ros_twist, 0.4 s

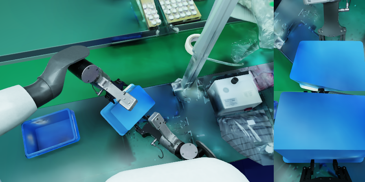R 352 -44 14, 75 51 -42, 56 -83 0, 44. L 452 16 111, 0 -38 -92, -60 74 -31, 0. Camera 107 28 833, 43 -10 -90, -22 -97 0

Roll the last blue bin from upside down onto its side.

right_twist: {linear: {x: -0.003, y: -0.001, z: 0.001}, angular: {x: 0.00, y: 0.00, z: 0.00}}
right_gripper: {position: 0.044}
left_twist: {linear: {x: -0.015, y: -0.010, z: 0.010}, angular: {x: 0.00, y: 0.00, z: 0.00}}
left_gripper: {position: 0.000}
